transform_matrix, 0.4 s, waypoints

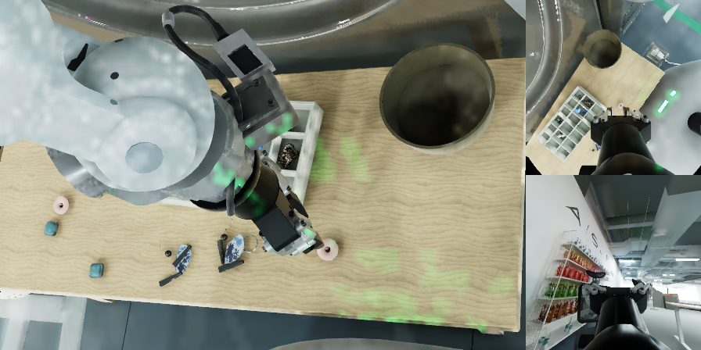R -10 -888 925, 28 -86 44, -96 -25 11, 98. L 308 102 267, 1 0 -100, -80 -60 0, 32. Camera 151 -185 933, 27 45 -85, 16 -89 -42
right matrix: -0.016 -0.961 0.275 -0.010 0.453 -0.252 -0.855 -0.888 0.891 0.111 0.439 0.925; gripper: 0.098
left matrix: 0.603 -0.798 0.007 0.308 -0.798 -0.603 -0.001 0.102 0.005 -0.005 -1.000 0.267; gripper: 0.032

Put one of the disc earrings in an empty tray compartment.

left matrix: 0.599 -0.801 -0.001 0.297 -0.801 -0.599 -0.003 0.097 0.002 0.003 -1.000 0.263; gripper: 0.033
